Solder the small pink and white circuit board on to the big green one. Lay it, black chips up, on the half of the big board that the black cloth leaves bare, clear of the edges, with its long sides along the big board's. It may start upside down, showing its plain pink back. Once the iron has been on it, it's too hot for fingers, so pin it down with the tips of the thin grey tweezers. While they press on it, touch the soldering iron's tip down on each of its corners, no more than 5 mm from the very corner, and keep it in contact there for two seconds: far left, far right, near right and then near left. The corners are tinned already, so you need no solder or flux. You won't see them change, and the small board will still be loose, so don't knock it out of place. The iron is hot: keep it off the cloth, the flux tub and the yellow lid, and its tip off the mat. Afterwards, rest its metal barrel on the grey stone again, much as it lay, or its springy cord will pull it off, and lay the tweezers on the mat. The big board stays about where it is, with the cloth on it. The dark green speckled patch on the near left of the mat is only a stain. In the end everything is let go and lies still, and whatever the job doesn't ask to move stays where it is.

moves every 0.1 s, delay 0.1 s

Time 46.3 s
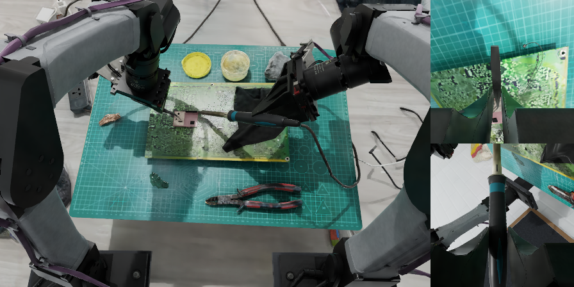C568 R518622311414551492549575455021 L467647327478598504528503596008

R500500500 L500502500
R500500500498501499490 L500502499
L500502499
L500502499
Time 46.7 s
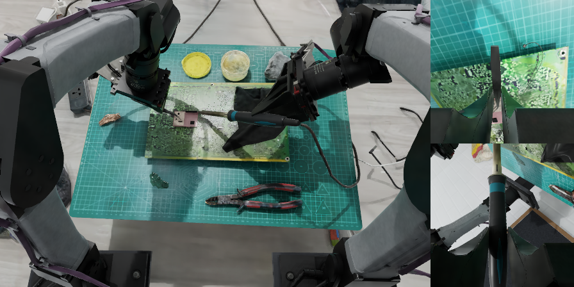C568 R518622311414551492548574454021 L467647327478598504528502596008

L500502499
L499502499
L499502498
L499502498
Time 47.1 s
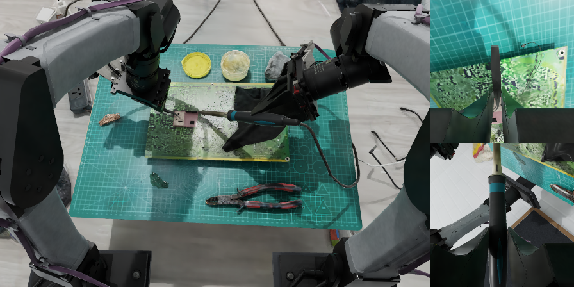C568 R518621312414551492548574453021 L467647327478598504528502596008

L499502498
L499502498
L499502498
R500500500499501500490 L499502498
L499502498
L499502498
L499502498
L500502499
hold
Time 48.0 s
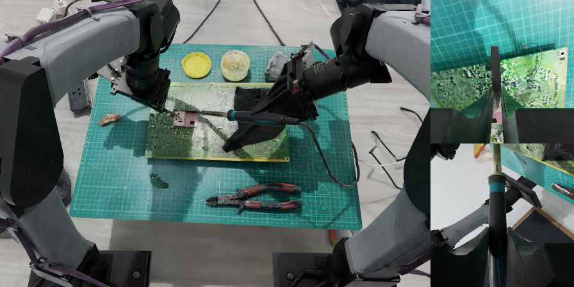C568 R518621312414551492548573452021 L467648327478598504528502596008

L500502499
L500502499
R500500500
hold
hold
hold
hold
hold
hold
R500500500499500500490
hold
hold
hold
L500501499
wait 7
L500501500
R500500501499501500490
hold
hold
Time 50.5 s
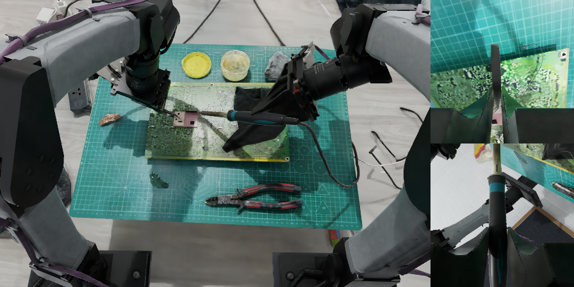C568 R518621311414551492547573451021 L467648327478598504528502596008

hold
hold
hold
R502503499511494501490
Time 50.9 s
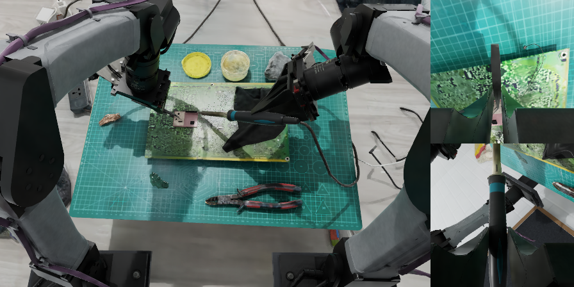C568 R518621312414550492547573450021 L467648327478598504528502596008

R504506497522487502490
R505508497528483503490
R505508497530482504490
R503505499523486504490
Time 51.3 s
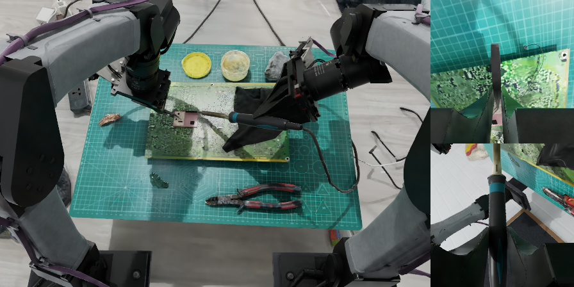C568 R519623311415552491552578465021 L467648327478598504528503596008

R501501500516491504490
R499498501511495504490
R498496501508496504490
R498495501507497504490
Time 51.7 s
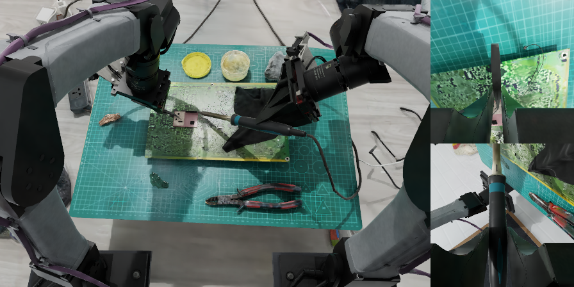C568 R520625310416554491554581478021 L467648327478598504528503596008

R497495501506498504490
R497494501505499504490
R497494501504499504490
R497494501503500504490
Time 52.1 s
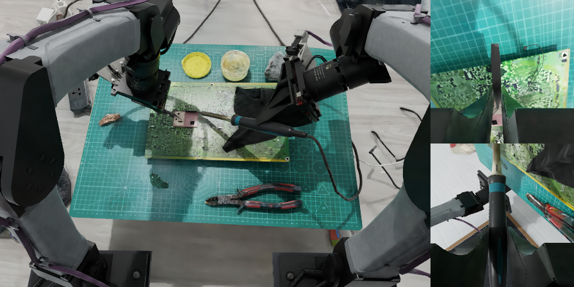C568 R520625310416554490555582482021 L467648327478598504528503596008

R496494501502500504490
R497494501501500503490
R498495500
R499497501
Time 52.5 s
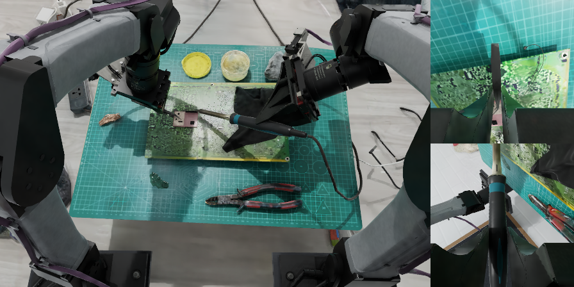C568 R520624310415552491552584484021 L467648327478598504528503596008

R499498500
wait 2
R500499498
R500498496499499500490
R500498491498498499490
R500498487496496499490
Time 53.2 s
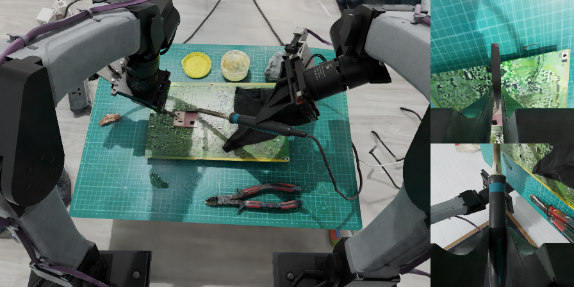C568 R519624310414551491552584483021 L467648327478598504528503596008

R501498486496496499490
R502499487497496499490
R501500492496499498490
R500500495493501497490
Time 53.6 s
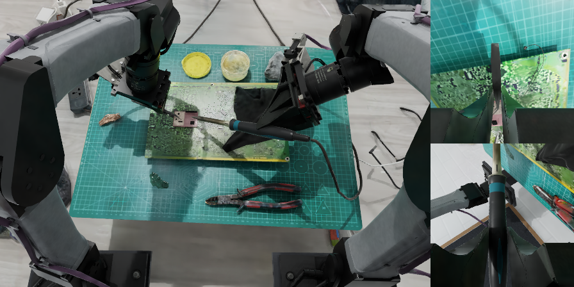C568 R519623307414550486552584481021 L467648327478598504528503596008

R499499496488505496490
R498497497483508495490
R498498498486507496490
R499499497489505496490
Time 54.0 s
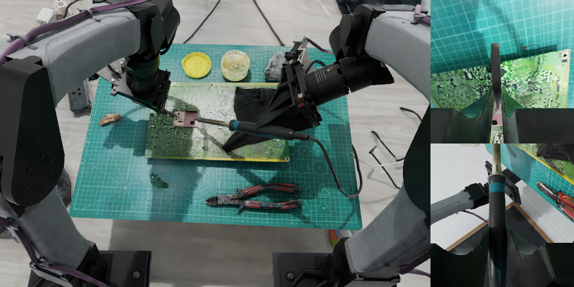C568 R519622306414550486551581473021 L467648327478598504528503596008

R500500497493503497490
R500501497495502497490
R500501496496501498490
R500501496496501498490
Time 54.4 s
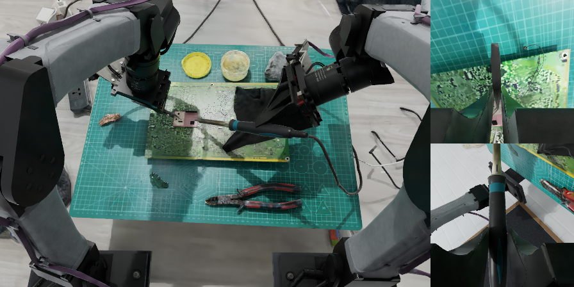C568 R519622307414550486551579467021 L467648327478598504528503596008

R500502496497500498490
R500501497
R500501497
R500500497
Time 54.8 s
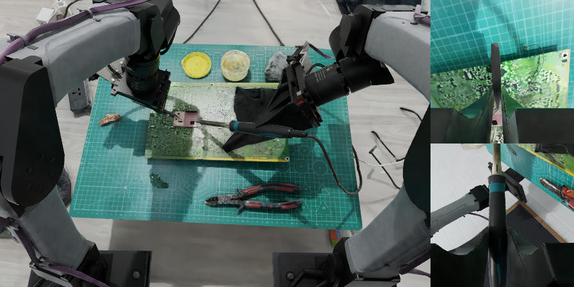C568 R519622306415551486552578465021 L467648327478598504528503596008

R499500498
hold
hold
hold
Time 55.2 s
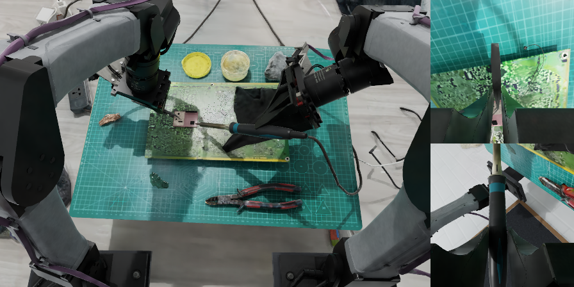C568 R519622306415551485553577465021 L467648327478598504528503596008

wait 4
R500499500498501500490
R499498501496502499490
R499498501494504499490 L500500500
R498498502493505499490
R498498502493505499490 L499501500
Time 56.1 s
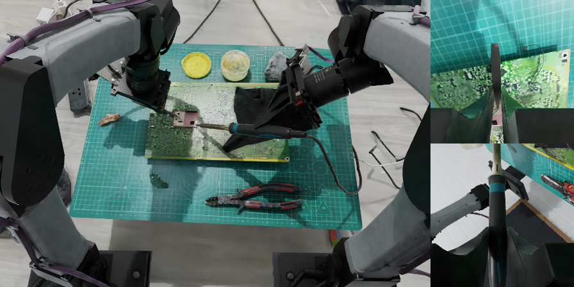C568 R519622306415551485553576461021 L467648327478598504528503596008

R498498502493505499490
R498498502493505499490
R499498502493505498490
R499499502495503499490
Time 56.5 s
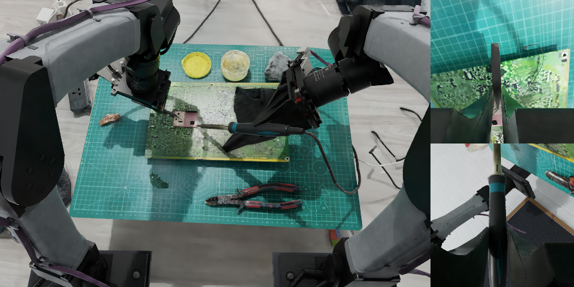C568 R518621306415551485551572454021 L467648327478598504529503596008

R500501501497502499490
hold
hold
hold
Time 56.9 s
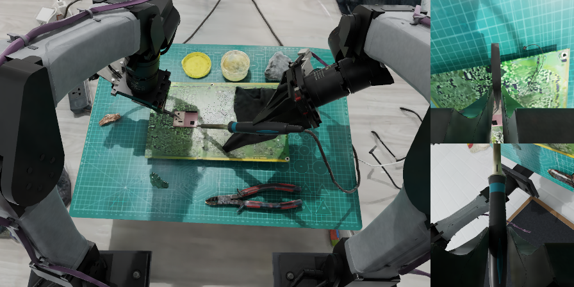C568 R518621306415550485550571451021 L467649327478598504529503596008

R500502501
R501502501
R501502501
R501502501
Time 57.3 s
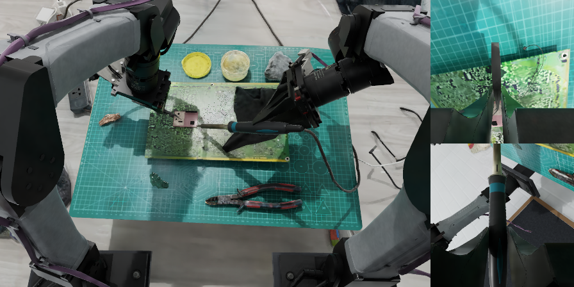C568 R518621306415550485550570450021 L467649327478598504529502596008

R501502501
R501502501
R501502500
hold
R500501501499501499490 L500500500
R500500501 L500500500
L500501500
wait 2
R500500500499501499490
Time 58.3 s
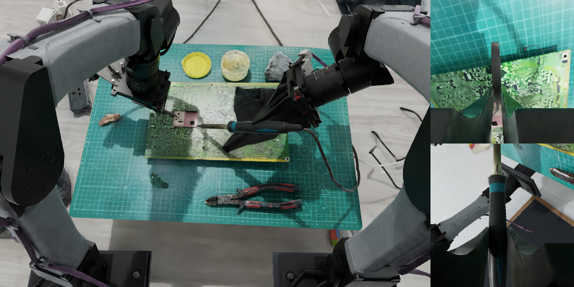C568 R518620306415550485550570449021 L467649327478598504529503596008

hold
hold
hold
hold
